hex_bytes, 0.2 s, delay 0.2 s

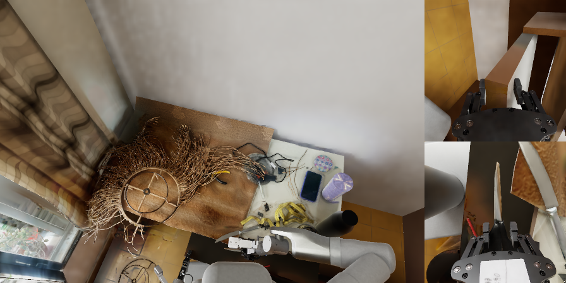R 129 1281 166, -37 93 5, 11 -1 99, 29. L -137 1456 163, 26 41 87, 12 -91 40, 39. Camera 1311, -1 87 49, 100 1 0

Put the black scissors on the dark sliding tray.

7BF7DA961830809781FFF800800800800800800FFF
